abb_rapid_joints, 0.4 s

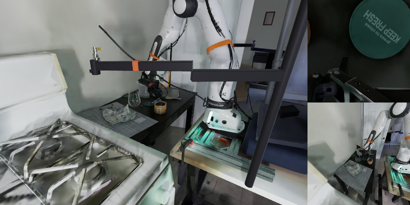R joints 4 24 -12 -138 12 161 94, 479 -82 25, 0 0 -100, 92 -39 0, 89. Camera -190 904 539, 51 -75 -41, -83 -56 0
MoveAbsJ [4.1,23.6,-11.8,-138.4,12.1,161.4,94.2], vmax, fine, tool0;
g_MoveTo 88.8;

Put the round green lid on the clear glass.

MoveAbsJ [2.7,27.9,-9.8,-136.7,13.3,163.5,93.5], vmax, fine, tool0;
